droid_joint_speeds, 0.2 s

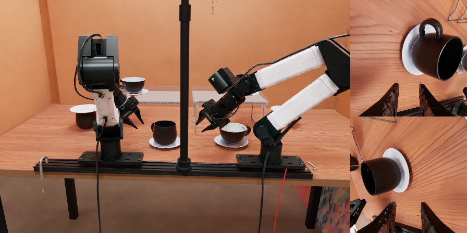R joints 57 46 18 -17 2 88, 143 -42 103, 42 56 -71, -35 -62 -70, 27. L joints 12 47 27 -56 33 -15, 158 189 103, 31 -50 -81, 29 -76 58, 27. Camera -806 8 443, 95 5 -31, 5 -100 0

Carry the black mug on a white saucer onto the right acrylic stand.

[0.47, 0.74, -0.39, 1.47, 0.36, 0.38, 0.74, 0.59, 0.64, -0.42, 0.53, 0.46, 0.55, 0.73]
